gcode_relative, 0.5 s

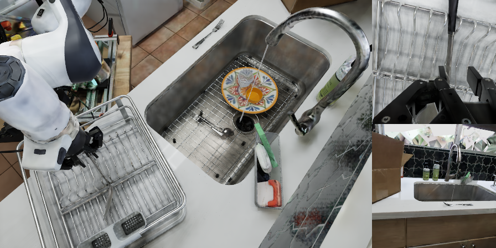R 121 -527 368, 0 -1 -100, 80 60 -1, 35. Camera 367 -756 976, 3 46 -89, 100 -8 0

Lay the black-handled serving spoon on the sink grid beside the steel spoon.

G91 G1 X-2.6 Y0.9 Z-21.0 A0.0 B0.0 C0.5 S35.8
